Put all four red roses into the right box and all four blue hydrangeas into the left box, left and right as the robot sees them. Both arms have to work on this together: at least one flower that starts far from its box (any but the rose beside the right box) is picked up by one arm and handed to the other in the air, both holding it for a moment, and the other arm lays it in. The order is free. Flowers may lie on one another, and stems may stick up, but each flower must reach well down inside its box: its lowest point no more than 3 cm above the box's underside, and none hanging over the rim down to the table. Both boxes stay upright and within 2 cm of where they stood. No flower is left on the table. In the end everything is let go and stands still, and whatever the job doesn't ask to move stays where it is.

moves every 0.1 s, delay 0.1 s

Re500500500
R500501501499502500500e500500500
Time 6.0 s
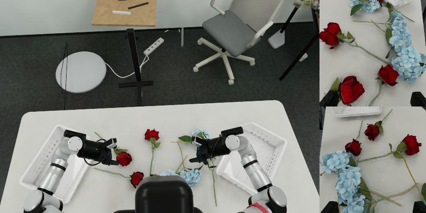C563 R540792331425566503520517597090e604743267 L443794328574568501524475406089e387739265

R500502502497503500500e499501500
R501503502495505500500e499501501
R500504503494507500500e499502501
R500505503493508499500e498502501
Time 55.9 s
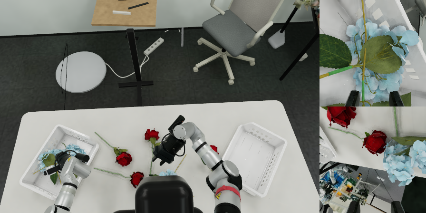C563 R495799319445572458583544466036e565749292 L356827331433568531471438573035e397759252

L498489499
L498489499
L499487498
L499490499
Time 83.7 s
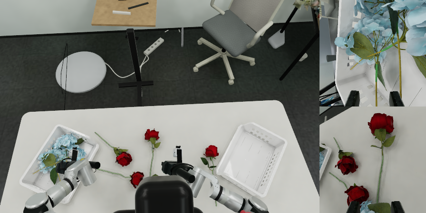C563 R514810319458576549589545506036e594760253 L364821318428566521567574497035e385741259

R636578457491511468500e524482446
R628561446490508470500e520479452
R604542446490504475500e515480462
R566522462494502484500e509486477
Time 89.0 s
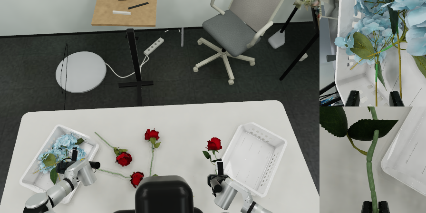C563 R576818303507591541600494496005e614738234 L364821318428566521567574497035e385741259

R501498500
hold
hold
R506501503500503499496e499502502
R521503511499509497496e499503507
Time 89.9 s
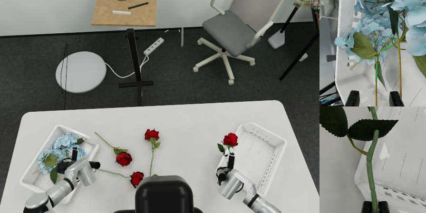C563 R594819312523590536594488469005e614738240 L364821318428566521567574497035e385741259

R565489531503535499496e496505525
R558487525503536502496e496503525
R549487519503533504496e496502524
R537488515504528505496e496501520
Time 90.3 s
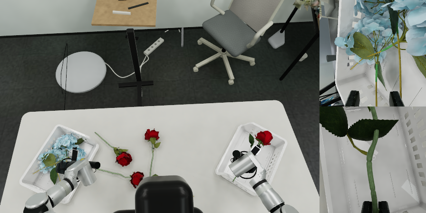C563 R623815324539590520562490423005e612740250 L364821318428566521567574497035e385741259

R524491510503522504496e497501515
R513495505502513503496e498500510
R503498503501505502496e499500504
hold
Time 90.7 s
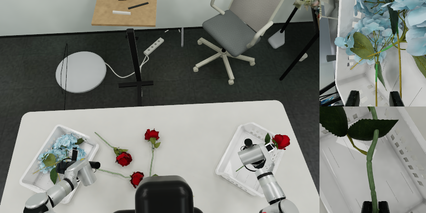C563 R629812326538591514546495411005e611740254 L364821318428566521567574497035e385741259

hold
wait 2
R500506500
R500512500
R500516500
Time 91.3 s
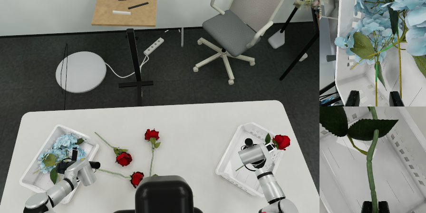C563 R629813326538591514544495411005e610740255 L364821318428566521567574497035e385741259

R499514500
R499514500
R499514500
R499515500
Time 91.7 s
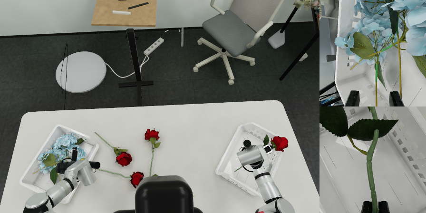C563 R629820326538591514544495410005e608743256 L364821318428566521567574497035e385741259

R500514500
R499515500
R499515500
R499515500
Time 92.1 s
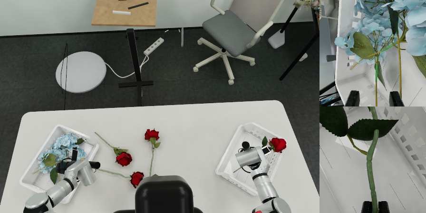C563 R629826326538591514544495410005e606746257 L364821318428566521567574497035e385741259

R500514500
R499514500
R499515500
R499515500
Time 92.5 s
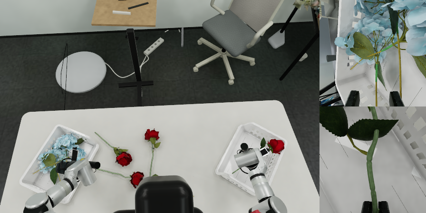C563 R630831326538591514544495410005e604749258 L364821318428566521567574497035e385741259

R499514500
R499514501
R499515501
R499515500
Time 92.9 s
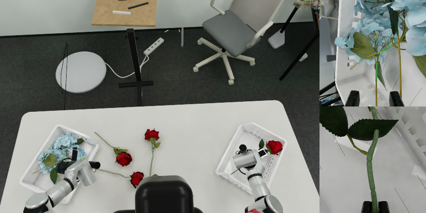C563 R630836326538591514544495410005e602751259 L364821318428566521567574497035e385741259

R499514500
R499514500
R499515501
R499515500
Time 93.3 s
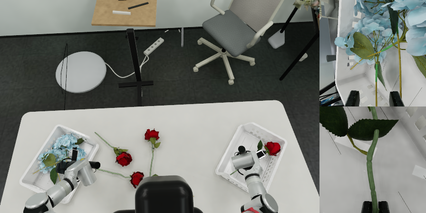C563 R630842326538591514544495410005e599753261 L364821318428566521567574497035e385741259

R499513500
R499510500
R499507501
R499505501
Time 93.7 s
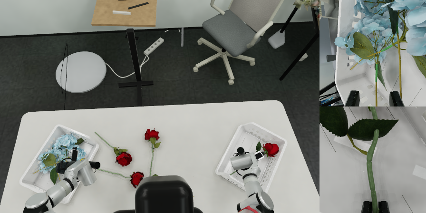C563 R629847326538591514544495410005e596755263 L364821318428566521567574497035e385741259

R499504501
R500502500500499499532
R500500500500499499532
R500500500500499500523
